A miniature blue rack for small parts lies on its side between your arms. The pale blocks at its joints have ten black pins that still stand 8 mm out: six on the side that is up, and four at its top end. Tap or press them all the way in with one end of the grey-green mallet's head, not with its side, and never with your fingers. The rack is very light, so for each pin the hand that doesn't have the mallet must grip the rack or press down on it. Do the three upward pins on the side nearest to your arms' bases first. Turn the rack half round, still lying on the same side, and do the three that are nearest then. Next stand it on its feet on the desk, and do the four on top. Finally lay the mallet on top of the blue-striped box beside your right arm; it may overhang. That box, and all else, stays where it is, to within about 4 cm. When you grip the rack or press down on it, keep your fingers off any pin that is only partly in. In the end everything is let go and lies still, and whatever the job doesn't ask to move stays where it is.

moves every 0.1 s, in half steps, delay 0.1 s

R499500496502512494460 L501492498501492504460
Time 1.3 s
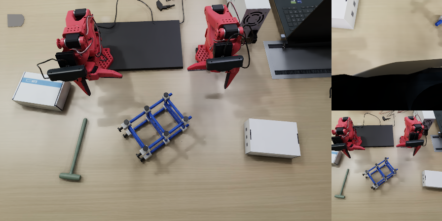C569 R448645317504591459401508507116 L540643321505590456600496502116

R498498493505524491460 L501484498499484508460
R496496486510546482460 L500468494499468515460
R495492479511566474460 L499456491501456522460
R495490473515586469460 L498444487500448525460
R494488468517598468469 L496440486502440530465
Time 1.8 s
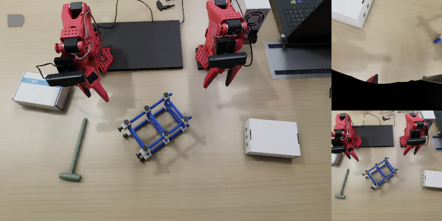C569 R448644313503594467420522556046 L540635319504591458594510531044

R493486464515600469484 L484448478503440533481
R493488464515600474494 L472460471505444535492
R491492465515600475500 L458476462510444537500
R490496467513602479500 L448486455512440538500
R490502469513602481500 L442494446515434537500
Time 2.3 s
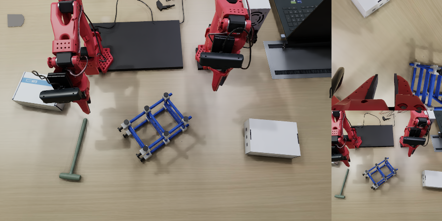C569 R446642304501598481517519597030 L529627310494594467550531581025

R486508472512600483500 L439496443514428532500
R486512474513600487500 L437498442517422531500
R485514476512600489500 L437496442516418529500
R485516476511600491500 L441496444515418524500
R485516476513602494500 L444496449516418522500
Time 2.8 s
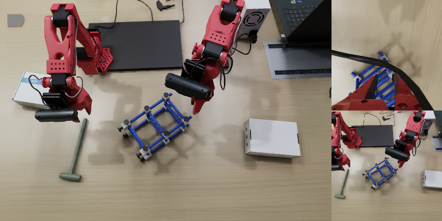C569 R442645298500600491587505549030 L514626296489596475480522595025

R486514480512590496500 L457500460513434517500
R487512483510576497500 L466500469509450511500
R491510489509554499500 L481502483506468506500
R496506494506532500500 L492502493501486504500
R496504499504516499500 L501500498501492503500
